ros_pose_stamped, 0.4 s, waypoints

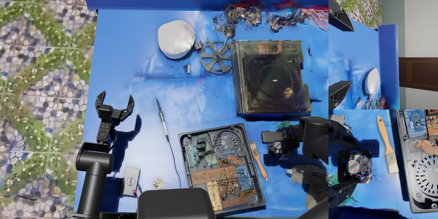R 403 -470 45, 0 0 -100, 100 4 0, 80. L 595 226 170, 96 -13 -24, -14 -99 -2, 108. Camera 72 9 1351, 35 2 -94, 2 -100 -1
right_pose: {position: {x: 0.4028, y: -0.4697, z: 0.0454}, orientation: {x: 0.692, y: 0.722, z: 0.003, w: 0.001}}
right_gripper: {position: 0.0795}
left_pose: {position: {x: 0.5949, y: 0.2256, z: 0.1700}, orientation: {x: 0.786, y: -0.063, z: 0.614, w: 0.034}}
left_gripper: {position: 0.1080}

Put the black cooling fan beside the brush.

right_pose: {position: {x: 0.4015, y: -0.4721, z: 0.0283}, orientation: {x: 0.692, y: 0.722, z: 0.003, w: 0.001}}
right_gripper: {position: 0.0659}
